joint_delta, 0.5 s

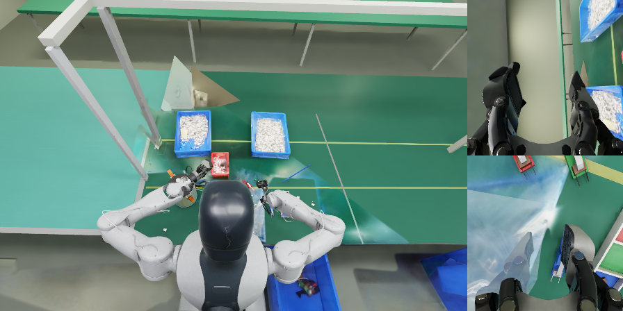R joints -18 -30 -6 -102 -10 26 39, 433 -253 68, 38 13 -91, 35 -94 1, 36. L joints 25 -30 -8 -107 116 17 -5, 514 101 348, 71 -71 0, 4 4 -100, 57. Camera -108 -20 1408, 55 -1 -84, 2 -100 2

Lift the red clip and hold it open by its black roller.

R524382536640458342566501 L500500500500500500500501
